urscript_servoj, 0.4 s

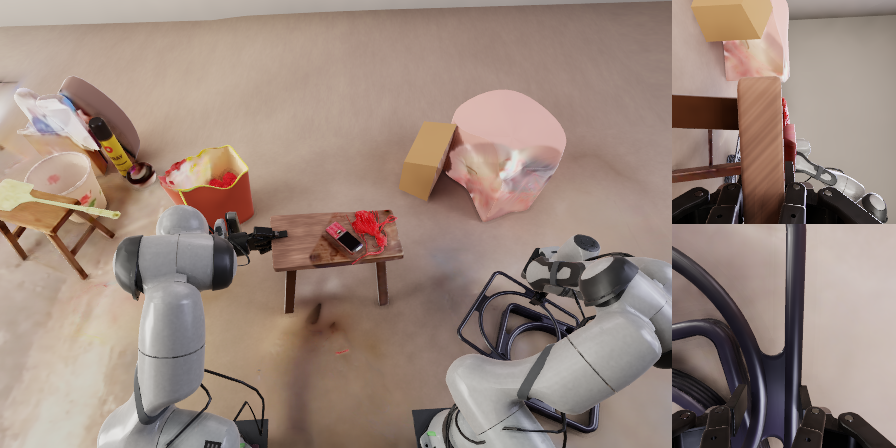R joints -65 53 19 -106 -37 151 -68, 430 -727 79, -3 0 -100, 74 -67 -2, 46. L joints -10 47 22 -111 -100 78 66, 586 137 309, 16 -99 -2, -4 -2 100, 28. Camera -93 6 1365, 56 -3 -83, -6 -100 0
servoj([-1.1300, 0.9229, 0.3352, -1.8478, -0.6461, 2.6416, -1.1879]) # right
rq_move(121) # right
servoj([-0.1755, 0.8230, 0.3906, -1.9452, -1.7385, 1.3556, 1.1556]) # left
rq_move(173) # left

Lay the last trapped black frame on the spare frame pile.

servoj([-1.2652, 0.8819, 0.3446, -1.9362, -0.6768, 2.7014, -1.4234]) # right
rq_move(237) # right
servoj([-0.1508, 0.9096, 0.3659, -1.8544, -1.7546, 1.3403, 1.1266]) # left
rq_move(255) # left
